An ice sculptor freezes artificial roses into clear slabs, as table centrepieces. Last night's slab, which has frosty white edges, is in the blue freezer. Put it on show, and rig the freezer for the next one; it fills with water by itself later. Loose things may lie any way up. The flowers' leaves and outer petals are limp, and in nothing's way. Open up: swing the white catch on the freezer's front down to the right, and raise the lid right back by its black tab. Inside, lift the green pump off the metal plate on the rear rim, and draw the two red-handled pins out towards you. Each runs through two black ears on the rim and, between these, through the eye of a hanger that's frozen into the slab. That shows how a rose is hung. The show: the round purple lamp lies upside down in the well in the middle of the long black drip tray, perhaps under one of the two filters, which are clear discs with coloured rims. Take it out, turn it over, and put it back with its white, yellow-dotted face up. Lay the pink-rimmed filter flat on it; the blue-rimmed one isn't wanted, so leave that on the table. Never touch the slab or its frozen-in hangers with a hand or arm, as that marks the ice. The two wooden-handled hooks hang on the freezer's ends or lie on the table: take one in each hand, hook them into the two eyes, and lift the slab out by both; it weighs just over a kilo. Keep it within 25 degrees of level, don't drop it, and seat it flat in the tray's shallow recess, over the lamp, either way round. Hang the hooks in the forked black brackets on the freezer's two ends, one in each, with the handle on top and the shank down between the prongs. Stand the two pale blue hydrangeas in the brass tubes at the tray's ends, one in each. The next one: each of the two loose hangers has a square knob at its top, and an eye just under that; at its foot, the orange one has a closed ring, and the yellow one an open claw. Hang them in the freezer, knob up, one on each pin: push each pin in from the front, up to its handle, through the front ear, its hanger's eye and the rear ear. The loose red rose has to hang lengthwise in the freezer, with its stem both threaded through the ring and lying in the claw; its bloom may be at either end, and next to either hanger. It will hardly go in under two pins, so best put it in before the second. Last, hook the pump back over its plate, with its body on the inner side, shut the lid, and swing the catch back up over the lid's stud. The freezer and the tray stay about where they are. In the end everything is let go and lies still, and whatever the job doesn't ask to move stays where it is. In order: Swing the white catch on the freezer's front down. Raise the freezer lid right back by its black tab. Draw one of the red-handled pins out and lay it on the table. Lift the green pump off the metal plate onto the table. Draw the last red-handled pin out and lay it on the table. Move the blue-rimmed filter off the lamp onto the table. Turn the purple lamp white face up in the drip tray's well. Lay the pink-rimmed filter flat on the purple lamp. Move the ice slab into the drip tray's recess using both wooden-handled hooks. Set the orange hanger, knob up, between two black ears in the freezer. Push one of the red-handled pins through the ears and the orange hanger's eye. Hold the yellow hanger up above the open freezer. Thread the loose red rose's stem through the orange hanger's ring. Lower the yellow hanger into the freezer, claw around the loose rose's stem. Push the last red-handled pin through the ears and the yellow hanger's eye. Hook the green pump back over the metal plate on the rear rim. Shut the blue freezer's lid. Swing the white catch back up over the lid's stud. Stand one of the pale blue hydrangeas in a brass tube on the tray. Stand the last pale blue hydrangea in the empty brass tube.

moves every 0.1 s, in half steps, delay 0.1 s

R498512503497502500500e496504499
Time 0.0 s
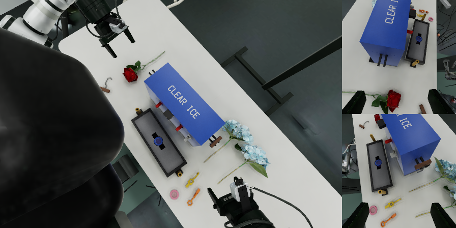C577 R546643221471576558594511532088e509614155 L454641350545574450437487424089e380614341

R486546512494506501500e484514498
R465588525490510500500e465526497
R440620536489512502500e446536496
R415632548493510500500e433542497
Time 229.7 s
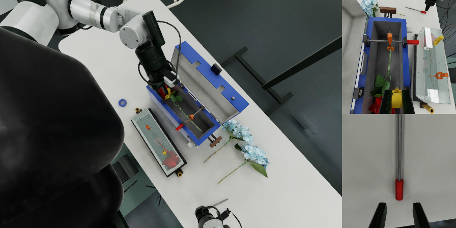C577 R538712173496600498539500408036e481632161 L498654310536577447425490435012e414600357

hold
hold
hold
L501512498
L500524500
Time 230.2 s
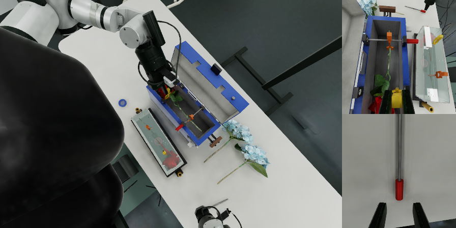C577 R538712173496600498539500408036e481632161 L498654310536577447425490434012e414600357

L498520499
L498522499
L501526498
L498522499
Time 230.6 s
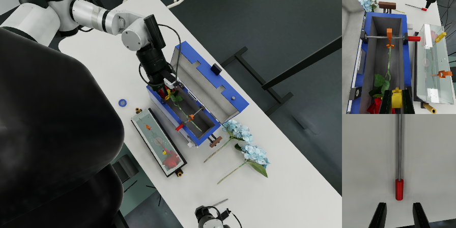C577 R538712173496600498539500408036e481632161 L498659310536577447425490435012e414602356

L501522498
L501528498
L498522499
L498522499
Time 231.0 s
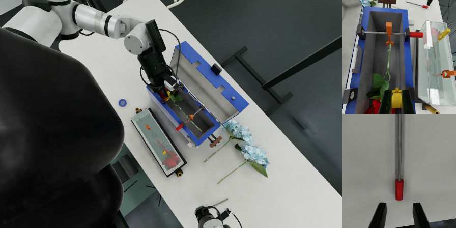C577 R538712173496600498539500408036e481632161 L498663310536577447425489435012e414605355

L501526498
L498522499
L498522499
L501526498
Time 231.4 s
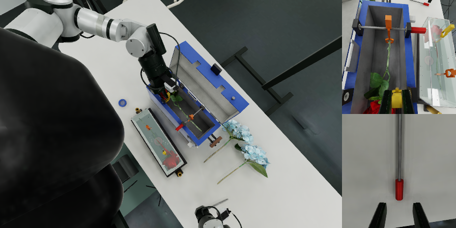C577 R538712173496600498539500408036e481632161 L498667310536577447425490434012e414607354

L500522497
L500522500
L500526500
L498522499
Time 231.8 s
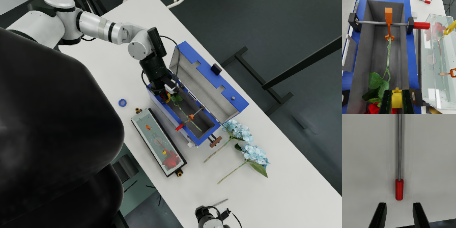C577 R538712173496600498539500408036e481632161 L498672310536577447425490435012e415609353

R500512500 L500522497
R500524500 L500526497
R500522503 L497522498
R501522506 L500522500
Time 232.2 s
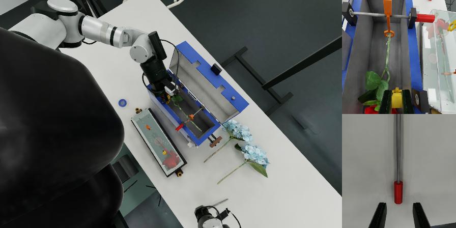C577 R538715173496600498539500408036e481633162 L498676310536577447425490435012e415611352

R502526504500502500500 L503526502500500497490
R499528504 L507520505505500493490
R500524503 L511510508509500491490
R500514503500500500472 L516500509508500489490
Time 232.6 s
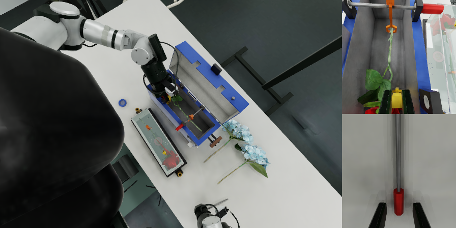C577 R538720173496600498538500408036e482634164 L500680311539577450425495434012e415613351

R500506503500500500472 L516500509508500489490
R500502503500498500484 L515498510508500489490
R500500503500498500495 L515496510509500491490
R500500503500500500495 L510488507502500497490
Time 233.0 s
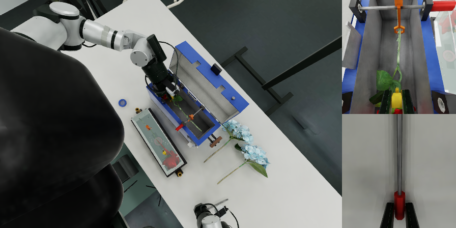C577 R538721173496600498539500408014e483634165 L503680314544577454425504434012e414612351

R502500501500500500495 L504480501
R500500500 L502476501498502503490
L501478498497502505490
L504484501
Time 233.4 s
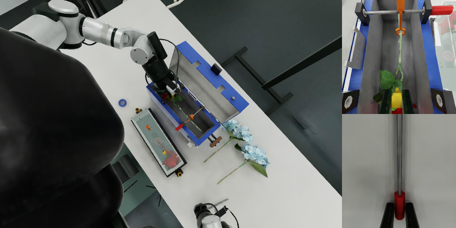C577 R538721173496600498539500408014e482634164 L503676314542577452424501434012e415611352

R502490501 L502484501499500502490
R502478501 L500480500496500502490
R501472498 L502474497
R501470496 L501476498
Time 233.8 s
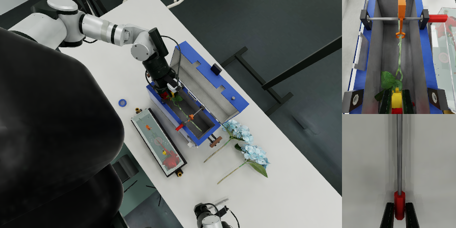C577 R538718174496600498539500408014e482633163 L503673314541577451425499434012e415609352

R501470496 L500474497
R502470497 L500472497
R502482497 L501482496
R502494497 L502492497
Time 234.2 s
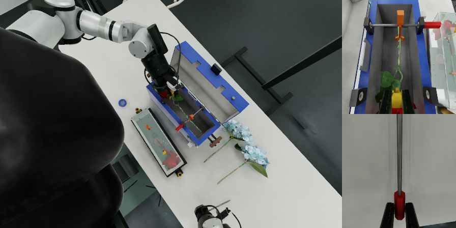C577 R538713174496600498539500408014e481632162 L503669314541577451425499434012e415608353

hold
hold
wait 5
R499496509502500501490e502500501
R495488535508498503490e499500502
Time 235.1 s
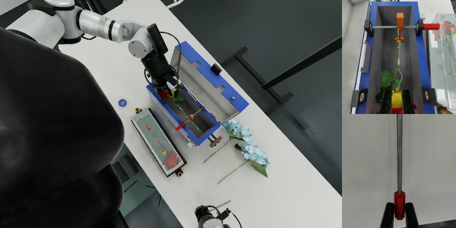C577 R538712174496600498538500408014e481632162 L503668313541577451425499434012e415607354

R488474572516496502490e496502502
R479458605523492502490e490504503
R460444626530490506490e488504504
R443430639532486510490e487504505
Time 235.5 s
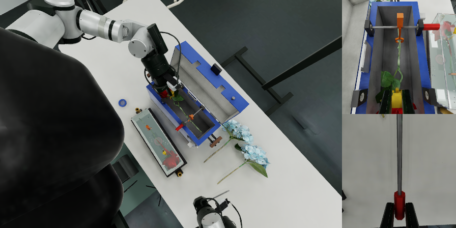C577 R534704193493599514542515410014e479633162 L503668313542577451425499434012e415607354

R425418641534482511490e484506506
R410406635534478514490e484506506
R396400620531474515490e482504504
R391398602528472512490e484504506
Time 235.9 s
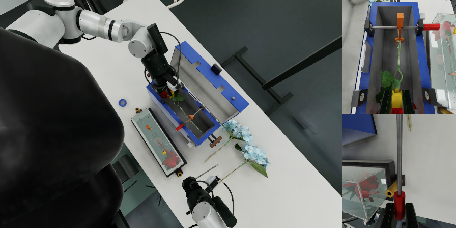C577 R519688217481593532550537421014e477633163 L503668313542577451425499434012e415607354

R389402581525472513490e482504504
R395412558521474512490e484504506
R409426539516478509490e485502504
R431446525513482506490e489502502
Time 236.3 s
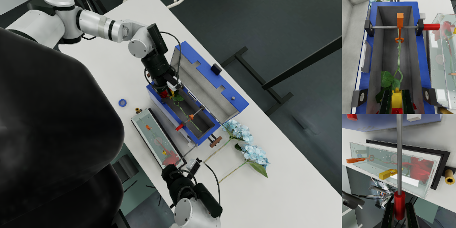C577 R496667232465584542559554440014e474634164 L503668313542577451425499434012e415607354

R459468513508488503490e493502503
R482488504e496500502
R493496503
R498498503
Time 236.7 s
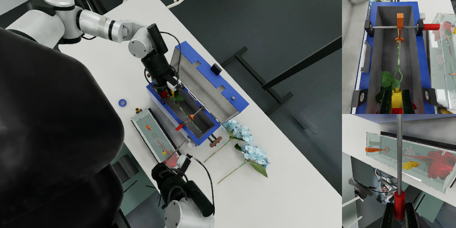C577 R491663233462582542562557445014e473634164 L503668313542577451425499434012e415607354

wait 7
R497502508500502503490e500502503
R488506528503504507490e502508511
R477512557505508511490e503514524
R462514581507508517490e507520535
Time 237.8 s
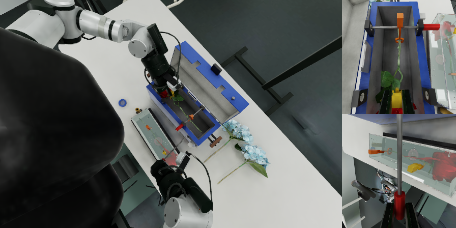C577 R488664239460580545557560444014e474636167 L503668313542577451425499434012e415607354

R449514596507508522490e509524543
R436512604507506522490e510524549
R423508605507504522490e507522552
R415506596504502522490e506520551
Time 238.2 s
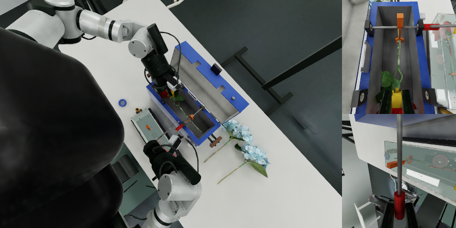C577 R478667257452572550545570444014e475640174 L503668313542577451425499434012e415607354

R413502585502500518490e506518546
R421500569501498513490e506514541
R438500549501498508490e504510532
R460500528501498506490e502506518
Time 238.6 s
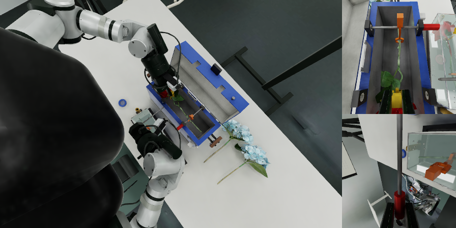C577 R460667274444564552535575444014e476643183 L503668313542577451425499434012e415607354

R483500510e501502508
hold
hold
hold
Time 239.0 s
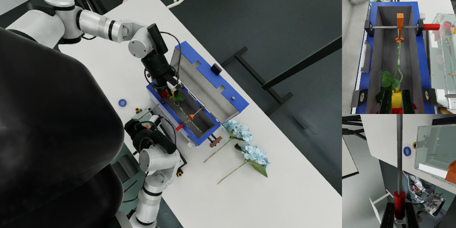C577 R458667276443564551534576445014e476643185 L503668313542577451425499434012e415607354

hold
R507502505
R510502510
R514502512
R512502511e535498503
R515502510e540496502
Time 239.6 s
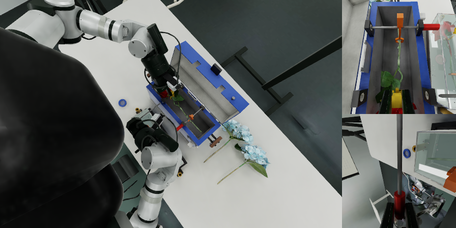C577 R460667278442563552533576444014e479644186 L503668313542577451425499434012e415607354

R516504509
R516504512
R520504514
R520508517503500495490e527496504
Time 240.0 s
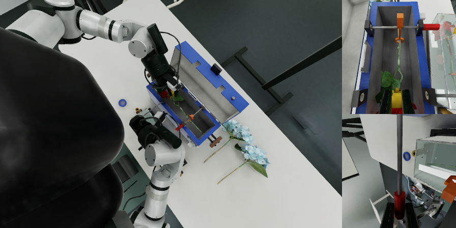C577 R463668280442564551534576444014e484643188 L503668313542577451425499434012e415607354

R522512518506500492490e527496500
R514510508505498493490
R513512509506500495490
R515514513509500491504
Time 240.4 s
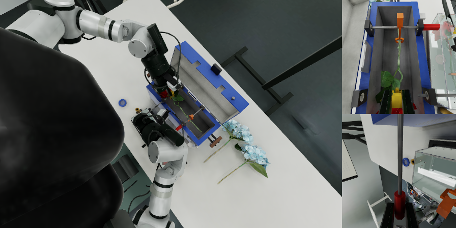C577 R466670283445564554538576448014e487643188 L503668313542577451425499434012e415607354

R515512510506500492490
R515510510505500493495
R518512515505500493495e519496504
R516510512503500495495e520496502
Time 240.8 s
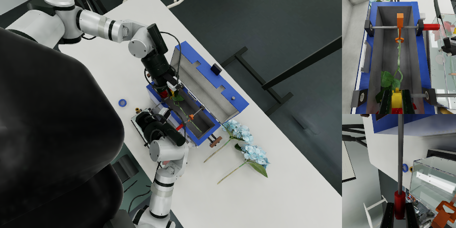C577 R469673286449564557541577451014e488643189 L503668313542577451425499434012e415607354

R517506510
R520504514
R520500514
R518500515
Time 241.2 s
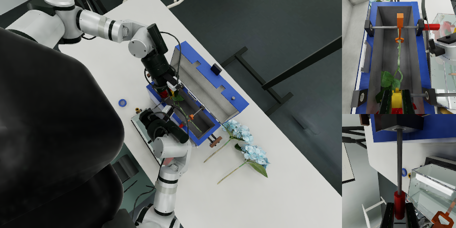C577 R472674288449565557542576451014e491642191 L503668313542577451425499434012e415607354

R520500517
R517498514
R518498515
R522500518e526494516
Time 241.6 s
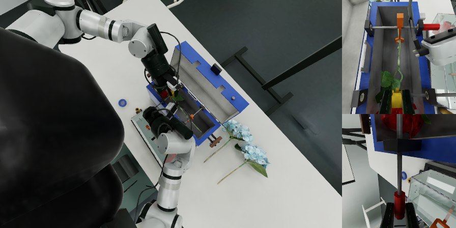C577 R476674291449565557542576451014e494642194 L503668313542577451425499434012e415607354

R520500514e525494510
R518500513
R520500514
R516498512
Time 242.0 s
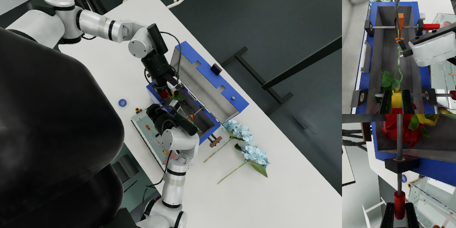C577 R480674295449565557542576451014e498641197 L503668313542577451425499434012e415607354

R515498513
R517500514
R520500517
R518498515
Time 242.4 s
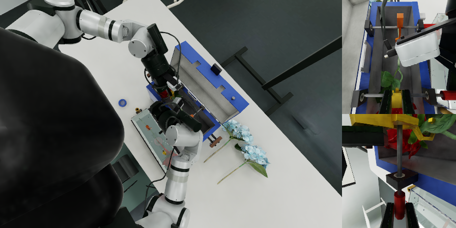C577 R483674297449565557542576451014e500641200 L503668313542577451425499434012e415607354

R517500514
R522500518e522490511
R520498514e521492505 L500504500
R508498503 L500510500
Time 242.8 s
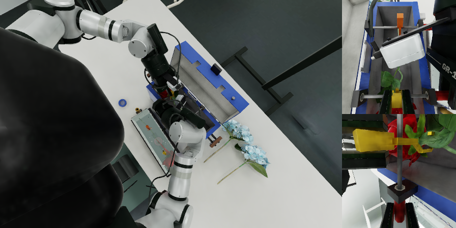C577 R485673300449564557542577451014e502640202 L503668313542577451425499434012e415607354

R503500500501500498518 L499510502502498501517
R503500500501500498518 L498508503500498503517
R501502498500500500513 L497504500499500502514
R502502497
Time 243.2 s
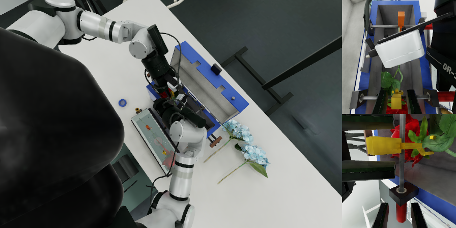C577 R486673300450564558542577452031e503639202 L503669313542577451425499434027e415608353

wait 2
R502502497
R507494490 L493492507
R512488484 L489484512
R511490488 L492484511
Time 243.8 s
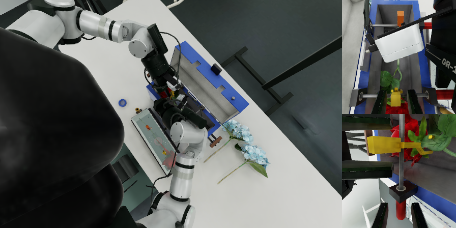C577 R486672299449564558542577452031e504639202 L502669314541577451425498434028e415607354

R511490488498500499512 L490484510501500498513
R512484484500500500512 L487480511500500500513
R511488488500500500507 L490482510500500500508
R512490486 L492482511
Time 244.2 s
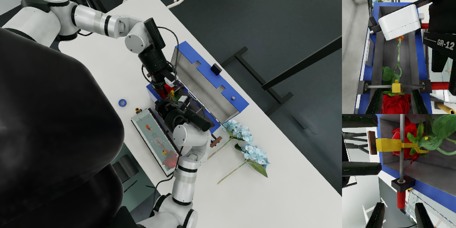C577 R489669297450564558543577452043e505638199 L500665317542577451425498434040e412604355

R513486485 L489480512
R511488488 L490484510
R505496493 L495494504
hold
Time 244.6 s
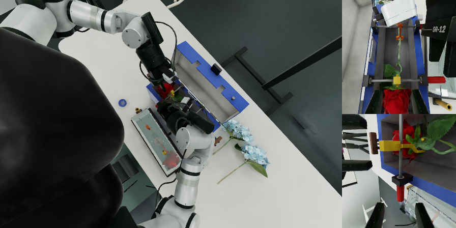C577 R491667295449564557543576452043e507637198 L499662318542577451425498434040e410603356

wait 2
L495502504502498501500e496502499
L483508520504490508500e482512494
L466518547508476516500e465524487
L454524573515462520500e449532481
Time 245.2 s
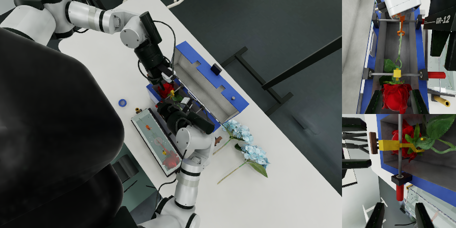C577 R491667294449565557543576451043e507637198 L496664322541580455429497430040e407604355

L439526597518450523500e439532476
L429520611521442522500e434528473
L424516615522440521500e436522472
L431508598518448515500e449514476
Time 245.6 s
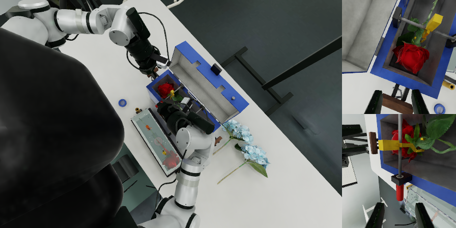C577 R491667294449565557542576451043e507637198 L483669342538591483460499408040e397610351

L451502563511466508500e464508485
L480498525506486502500e483502493
L497498505
hold
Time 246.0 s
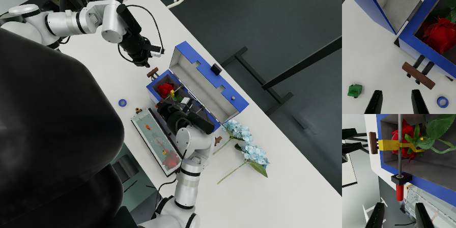C577 R491667294449565557542576451043e507637198 L475669353535594497479504402040e390611348

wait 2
L504502508501496498500e503502500
L512506531501482496500e505510496
L522514562503462490500e510522490
L529520591505446486500e514532483
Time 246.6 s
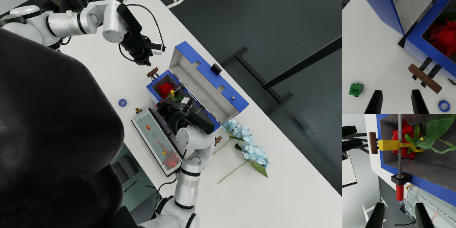C577 R491667294449565557542576451043e507637198 L477670359538592503493506400040e391614346

L521530608504436483500e519540477
L511540620504428481500e521544471
L492550622503422482500e523546467
L475560612502422484500e527546465
